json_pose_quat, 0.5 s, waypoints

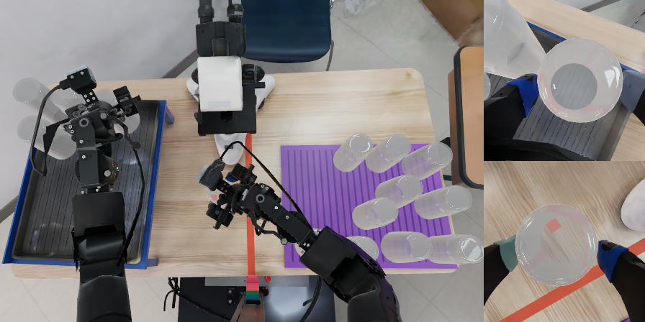R 291 76 103, 28 48 -83, 87 -50 0, 67. L 480 333 222, 63 29 -72, 41 -91 -1, 66. Camera 141 -13 868, 29 4 -96, 0 -100 -5
{"right": {"position": [0.291, 0.076, 0.103], "rotation": [0.143, -0.829, -0.479, -0.250], "gripper": 0.067}, "left": {"position": [0.480, 0.333, 0.222], "rotation": [0.081, -0.908, -0.192, -0.365], "gripper": 0.066}}

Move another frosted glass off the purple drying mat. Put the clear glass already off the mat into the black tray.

{"right": {"position": [0.269, -0.096, 0.140], "rotation": [0.080, -0.917, -0.278, -0.273], "gripper": 0.083}, "left": {"position": [0.396, 0.231, 0.190], "rotation": [0.014, -0.936, -0.032, -0.350], "gripper": 0.084}}
